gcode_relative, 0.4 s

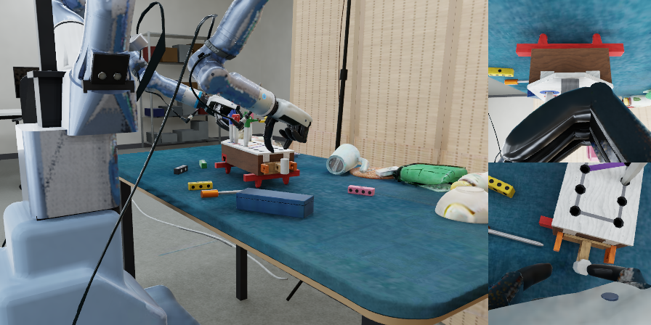R 398 -150 113, 6 51 -86, 99 9 12, 37, tips -7 93 120, -23 121 145, -25 79 89, -39 79 74, -58 82 68. L 461 165 127, -11 -81 -57, 99 -14 1, 18, tips 2 98 117, 24 114 143, 24 77 86, 39 75 74, 56 75 66. Camera -234 -966 266, 54 82 -18, 84 -55 0

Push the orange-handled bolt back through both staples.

T1 G91 G1 X-40.8 Y22.0 Z5.8 A-17.6 B-7.1 C21.8 S36.9
T2 G91 G1 X0.0 Y0.0 Z0.0 A0.0 B0.0 C0.0 S0.0
